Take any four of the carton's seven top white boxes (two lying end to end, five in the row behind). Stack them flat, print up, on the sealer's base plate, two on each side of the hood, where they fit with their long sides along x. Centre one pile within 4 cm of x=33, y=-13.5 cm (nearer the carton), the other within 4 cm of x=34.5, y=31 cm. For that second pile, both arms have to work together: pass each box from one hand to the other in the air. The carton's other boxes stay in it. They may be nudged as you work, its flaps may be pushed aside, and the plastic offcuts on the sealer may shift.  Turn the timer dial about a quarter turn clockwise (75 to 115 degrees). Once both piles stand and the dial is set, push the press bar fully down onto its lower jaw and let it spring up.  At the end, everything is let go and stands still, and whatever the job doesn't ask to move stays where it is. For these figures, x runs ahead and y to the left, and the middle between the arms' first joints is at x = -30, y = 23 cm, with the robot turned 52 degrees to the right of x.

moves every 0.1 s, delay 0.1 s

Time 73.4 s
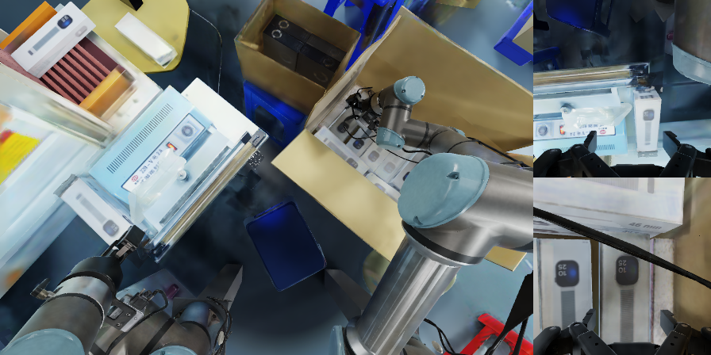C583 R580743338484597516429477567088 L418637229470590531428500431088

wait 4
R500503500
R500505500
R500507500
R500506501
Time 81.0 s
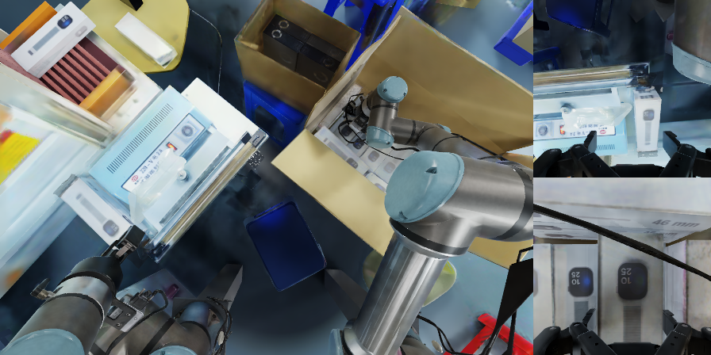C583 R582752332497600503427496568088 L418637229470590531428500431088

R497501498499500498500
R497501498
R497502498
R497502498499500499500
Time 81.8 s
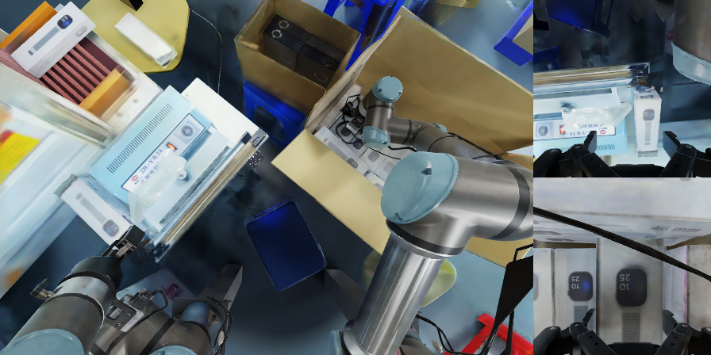C583 R581752331499600501427498568088 L418637229470590531428500431088

R498501499
hold
hold
hold
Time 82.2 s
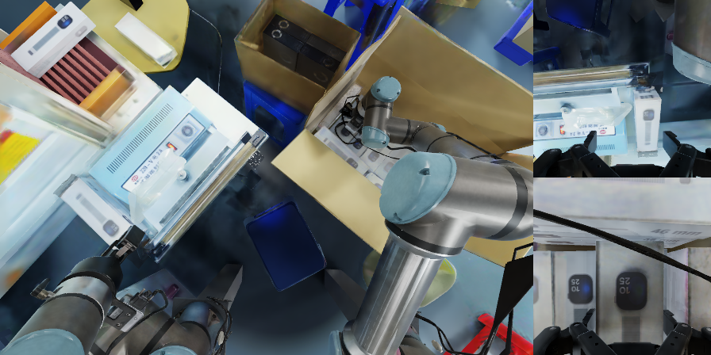C583 R580753330499600500427499568088 L418637229470590531428500431088

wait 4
R496500495
R492500491
R488500486
R486498484
R485497484
R488497487
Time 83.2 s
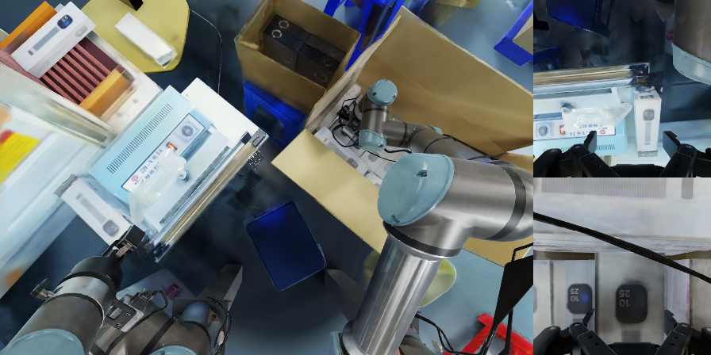C583 R578754327499600500427500568088 L418637229470590531428500431088

R487497487
R487497486
R489497489
R492497492
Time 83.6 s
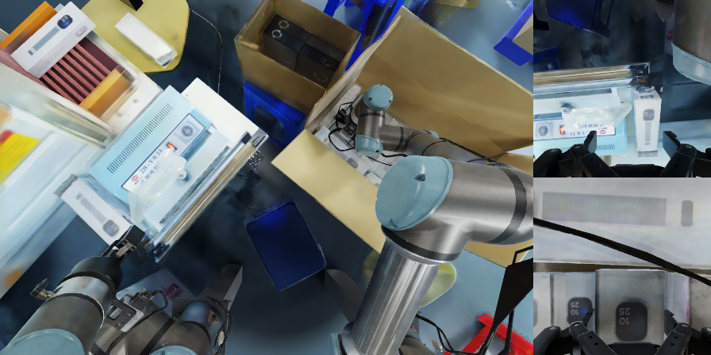C583 R575753324499600500427500568088 L418637229470590531428500431088

R495497495
R498497498500500499474
R499497500500500499474
R500498501500500499474
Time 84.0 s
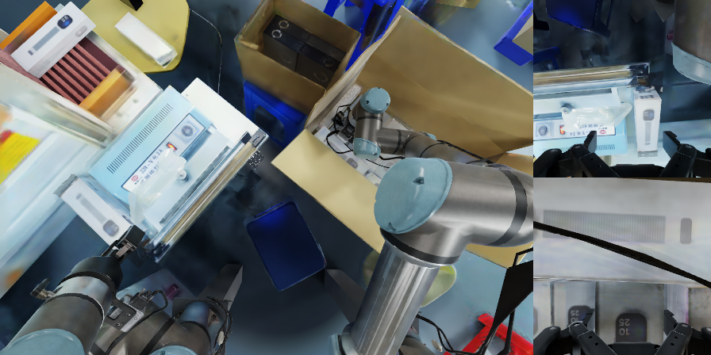C583 R573753322499600500427500568088 L418637229470590531428500431088

hold
R501500501500500500485
R501500501500500500485
R500490500500500500485
R500479500
R499460499
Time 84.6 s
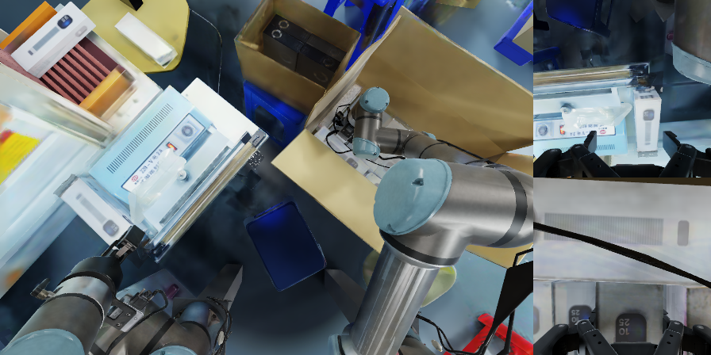C583 R573751322500600500427500568077 L418637229470590531428500431088

R498445497
R498432494
R497424492500498500490
R499417487500496500490
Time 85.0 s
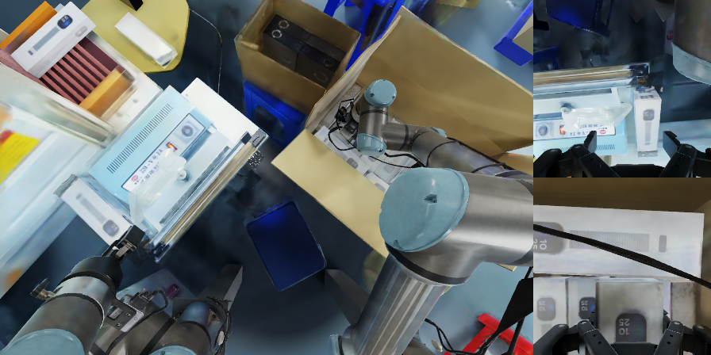C583 R573740322500600500427500568077 L418637229470590531428500431088

R500413484500493500490
R501410481500491500490
R502431484500493500490
R503430482500492500490
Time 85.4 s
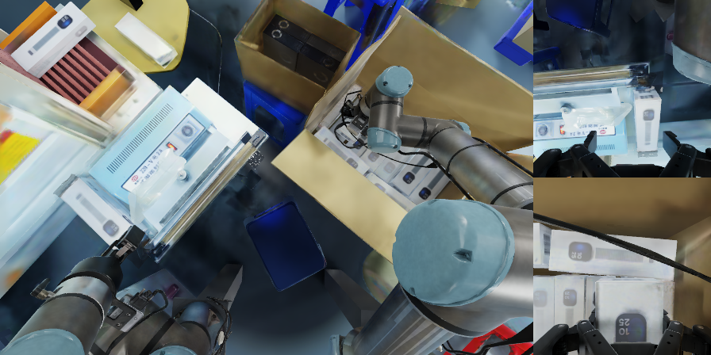C583 R572719319500600500424500564077 L418637229470590531428500431088

R501429481500492500490
R500422478500491500490
R494417475500491500490
R488415473500491500490
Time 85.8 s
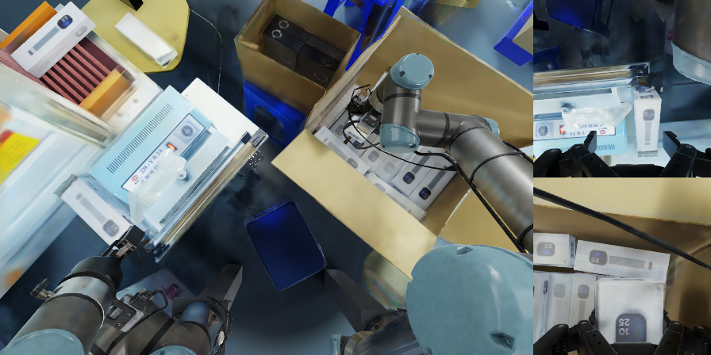C583 R572702315500600500419500559077 L418637229470590531428500431088

R479416470500491500490
R481437476500493500490
R475438474500494500490
R471438472499494501490
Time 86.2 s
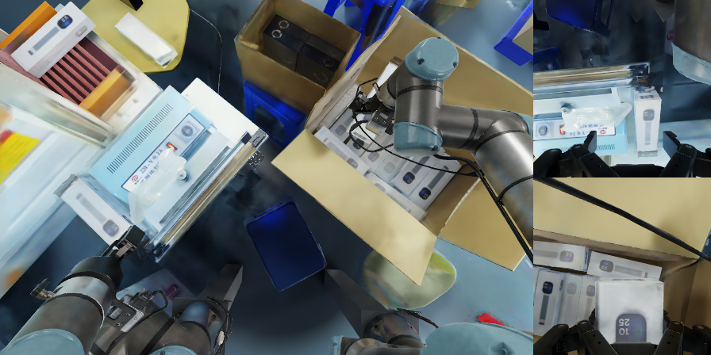C583 R569682309500600500415500553077 L418637229470590531428500431088

R465433469499494501490
R461427467499494501490
R469443475500495500490
R468441474500495500490
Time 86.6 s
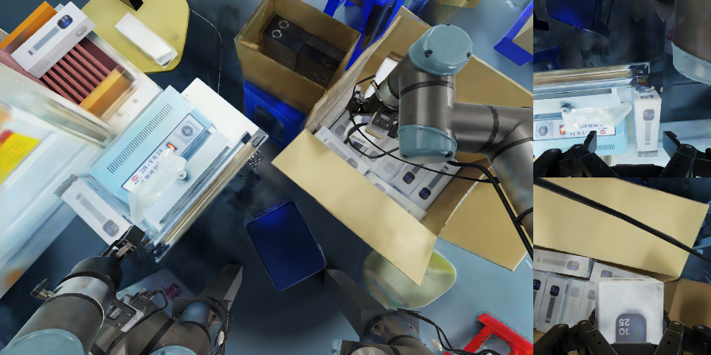C583 R561666302500600500413500549077 L418637229470590531428500431088

R467439473500495500490
R463432470500495500490
R460426467500494500490
R469442474500495500490
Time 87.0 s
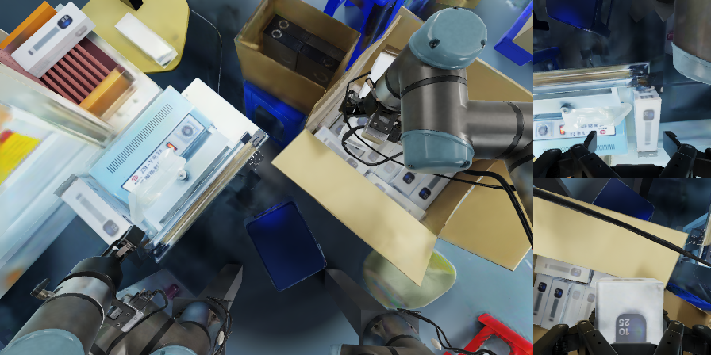C583 R553651295500600500411500545077 L418637229470590531428500431088

R468441473500495500490
R477458481500497500490
R484471487
R491483493
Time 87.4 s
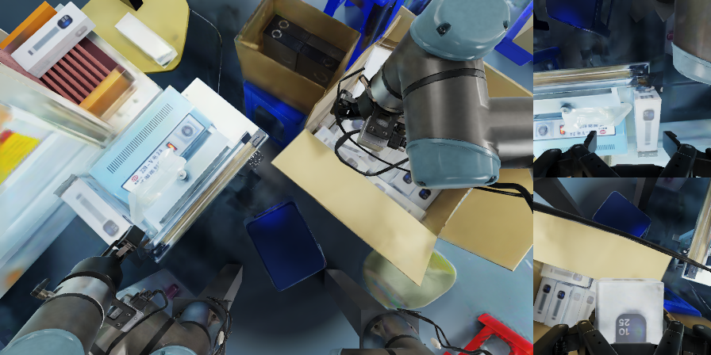C583 R546637289500600500409500542077 L418637229470590531428500431088

R495492496
R498497498
hold
hold
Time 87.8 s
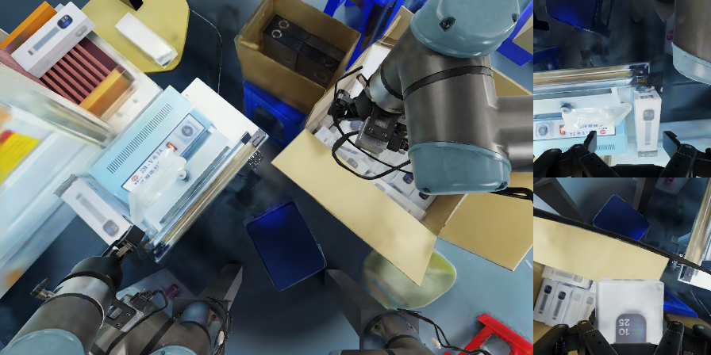C583 R544634288500600500409500541077 L418637229470590531428500431088

hold
R500502501
R500502501
R500502501
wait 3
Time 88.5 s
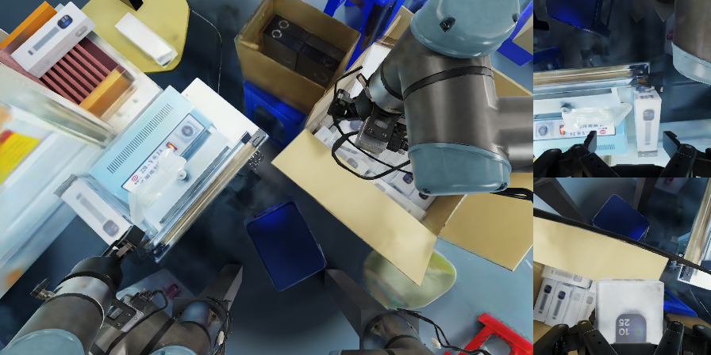C583 R544634288500600500409500541077 L418637229470590531428500431088

hold
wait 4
R497500503500497500490
R487504513500490500490
R470510528500480500490
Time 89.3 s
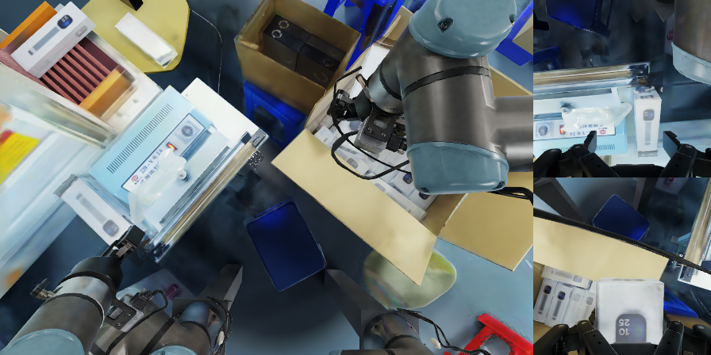C583 R544635288500600500409500541077 L418637229470590531428500431088

R449518544500468500490
R427529558501456500490
R406541566501446500490
R421536553501456500490
